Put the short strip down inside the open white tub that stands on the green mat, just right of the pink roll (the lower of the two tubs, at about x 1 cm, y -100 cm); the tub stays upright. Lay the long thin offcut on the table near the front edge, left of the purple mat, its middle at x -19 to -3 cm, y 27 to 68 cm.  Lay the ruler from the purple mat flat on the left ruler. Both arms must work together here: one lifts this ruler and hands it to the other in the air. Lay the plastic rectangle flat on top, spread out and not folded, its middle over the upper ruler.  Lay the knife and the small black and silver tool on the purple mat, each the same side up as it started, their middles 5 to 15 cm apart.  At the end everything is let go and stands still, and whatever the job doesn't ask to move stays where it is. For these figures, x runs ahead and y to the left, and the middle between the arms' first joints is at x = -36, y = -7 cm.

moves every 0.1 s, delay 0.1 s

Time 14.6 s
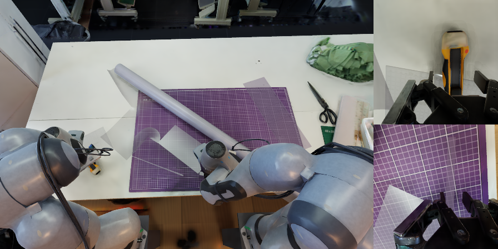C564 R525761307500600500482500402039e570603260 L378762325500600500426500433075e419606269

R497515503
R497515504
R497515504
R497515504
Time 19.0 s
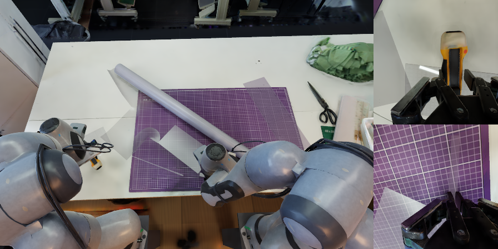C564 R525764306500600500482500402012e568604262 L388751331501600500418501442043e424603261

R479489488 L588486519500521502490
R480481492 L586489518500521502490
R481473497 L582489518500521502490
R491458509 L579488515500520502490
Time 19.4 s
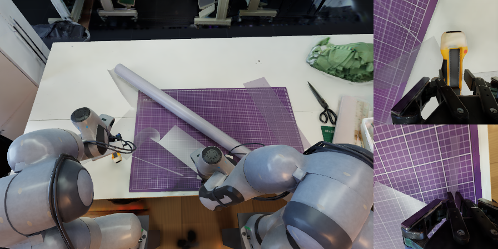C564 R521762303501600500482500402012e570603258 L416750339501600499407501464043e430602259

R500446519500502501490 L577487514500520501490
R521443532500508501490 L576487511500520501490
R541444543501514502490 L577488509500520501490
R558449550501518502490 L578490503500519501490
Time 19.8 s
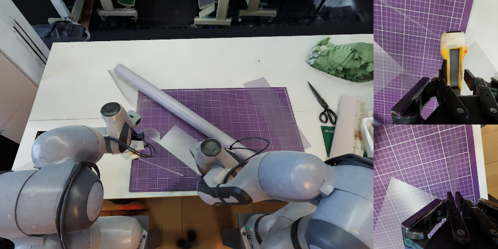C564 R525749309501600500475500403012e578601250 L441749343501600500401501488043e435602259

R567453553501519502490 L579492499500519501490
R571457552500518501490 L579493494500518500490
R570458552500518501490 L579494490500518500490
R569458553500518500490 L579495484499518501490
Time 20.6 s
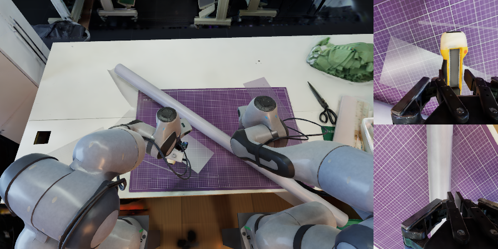C564 R567728338500600501435500424012e591601239 L492747333502600500405502532043e444603260

R578469536500518499490 L577496468500518502490
R581474530499511499490 L576496468501519502490
R583477526499505499490 L575497470501519503490
R587482520 L565500476501517503490
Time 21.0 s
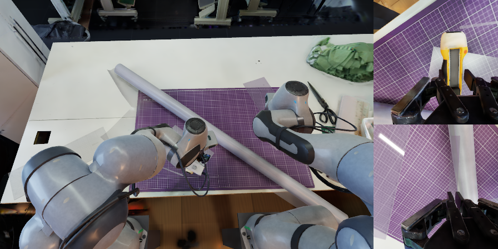C564 R590720346499600502423500436012e592602238 L517747320502600499415503552043e450605262

R590485517 L554504482501515503490
R593489511498498498490 L535516493502509502490
R595491506497498498490 L520527500502504502490
R597493503497497498490 L508523506
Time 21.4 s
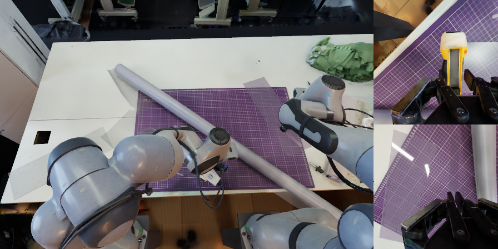C564 R616717348498600503423501437012e594602240 L531750313501600498423502564043e455608267

R598493501497497498490 L503514508
R599494500497497498490 L501504510503498501490
R598494500497498498490 L500496511504498501490
R597495501497498499490 L500493510505499501490
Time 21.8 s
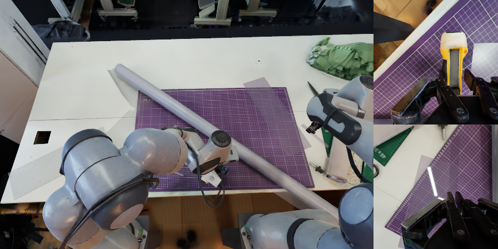C564 R644716345500600502423501436012e595602247 L532756313501600496423504564043e458610272

R597496503497498500490 L500493509505499502490
R598499504501502499490 L499494507504499501490
R600501505503506498490 L498495504
R602504505509513497490 L497496502
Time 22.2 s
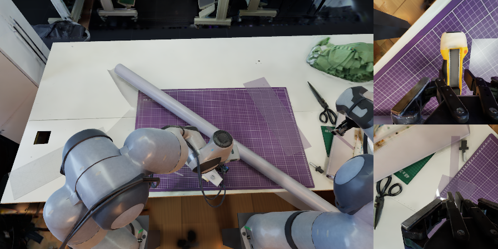C564 R671716343498600505421502439012e598603259 L532755315501600499422501563043e458610272

R603506507514519497490 L496496501
R605509506517523496490 L497497500
R605510505518524495490 L497499499
R605511505519524495490 L496500498
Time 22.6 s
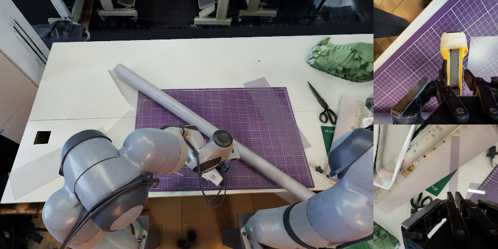C564 R699718342502597523408511462012e603608272 L533754316501600500422501563043e457610272

R603512508519524495490 L496501497
R603512509519524495490 L496501497
R604512510520524495490 L497500498
R576508512513516496490
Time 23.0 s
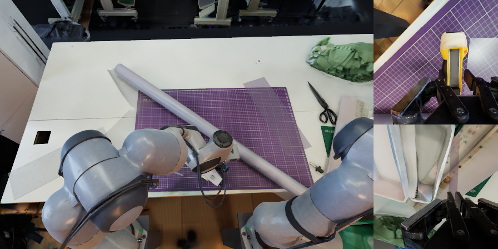C564 R727723340514590541402518494012e613616281 L532754315500600500422500563043e457610271

R549504513507507496490
R525498517503501497490
R512493520502498497490
R508491518502498497490
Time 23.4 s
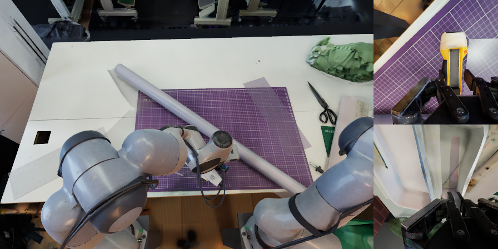C564 R737726340518588544402519502012e621621285 L531754315500600500422500563043e457610271

R508492514502498497490
R507495510
R505499506
R503502503
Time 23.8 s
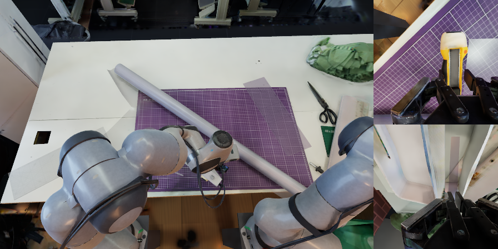C564 R739723343519587546402521502012e621622285 L531754315500600500422500563043e457610271

R501503501
R500502499
hold
R500499498
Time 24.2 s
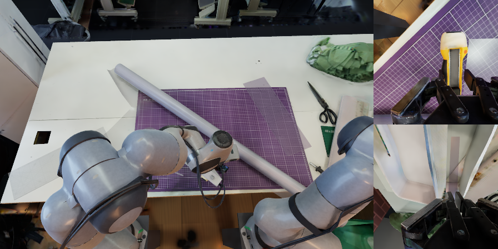C564 R739724344519587546402521500012e621623286 L531754315500600500422500563043e457610271

R500498498
R499498499
R498499499
R498499500
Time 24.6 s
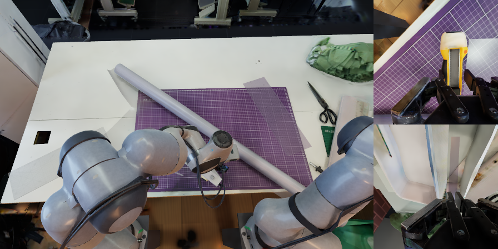C564 R739724343520587545402522501012e621623286 L531754315500600500422500563043e457610271

R498499500
R498499500
R498499499
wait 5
R497513500 L501506500
R496527500 L501512500
R495540499 L501516500
R496549499 L502520501
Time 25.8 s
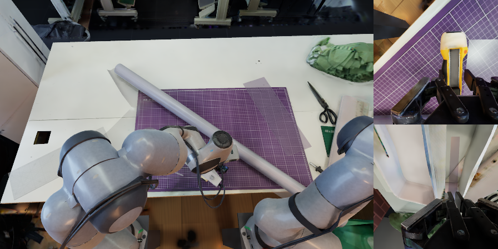C564 R737727344518586547402520500012e622624287 L531755314500600499422500563043e457610272

R501548498 L503520503
R504544497 L504519504
R506537497 L504517504
R507531498 L505514504
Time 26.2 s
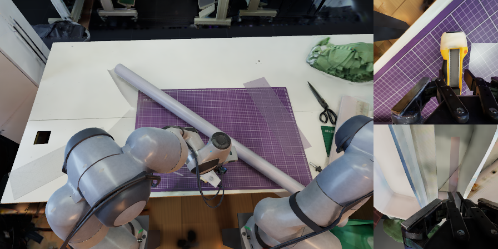C564 R736740344518587546402520500012e624627290 L530759314500600498422501562043e459611274

R507526498 L505511505
R508524499 L505508505
R508521500 L505506505
R509520500 L506505505
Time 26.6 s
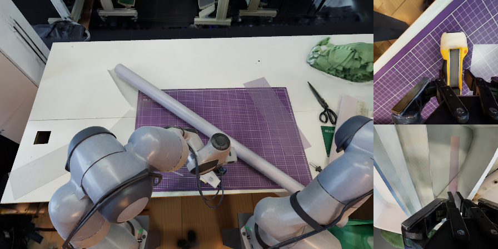C564 R735746343517587546402520500012e626630291 L530760314500600498422501562043e459612275

R509515501 L506505505
R510511501 L506505506
R510508501 L505505505
R510507501 L504504503
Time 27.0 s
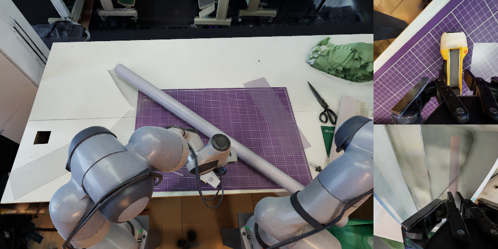C564 R735748343517587546402520500012e627631292 L531761314500600500422500563043e460612275

R510506501 L503502503
R508507500 L502501502
R506505500 L501499501
R503503500
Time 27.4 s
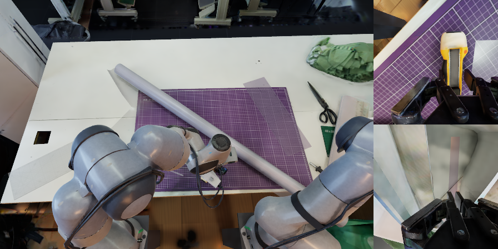C564 R737749343519587546402521501012e628632291 L532762315501600500422501563043e460613276

hold
hold
hold
hold
